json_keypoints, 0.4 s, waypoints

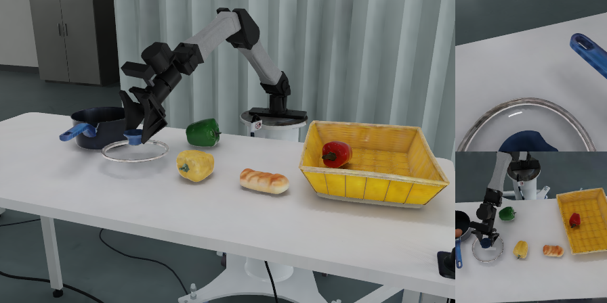R 579 -251 70, 75 -33 -57, -39 -92 1, 57. Camera 1599 301 441, -90 -27 -34, -29 96 0
{"arm": {"points": [488.9, -212.0, 139.1, 594.3, -215.6, 70.0, 563.8, -286.6, 70.5]}}

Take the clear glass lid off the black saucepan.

{"arm": {"points": [489.3, -209.3, 113.5, 584.9, -230.2, 41.8, 571.0, -263.7, 42.1]}}
